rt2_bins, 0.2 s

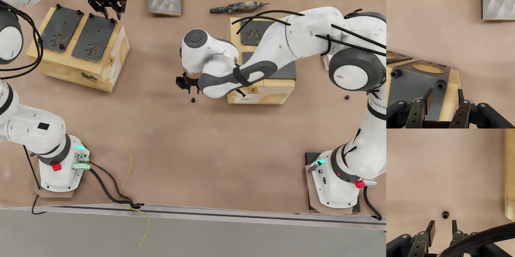R 272 37 85, 1 0 -100, 1 -100 1, 32. L 512 366 214, 0 0 -100, 2 -100 0, 44. Camera -278 22 1205, 33 1 -94, 5 -100 1

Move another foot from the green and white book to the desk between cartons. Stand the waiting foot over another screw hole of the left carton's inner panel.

0 133 121 148 128 128 128 160 121 118 132 128 128 128 128
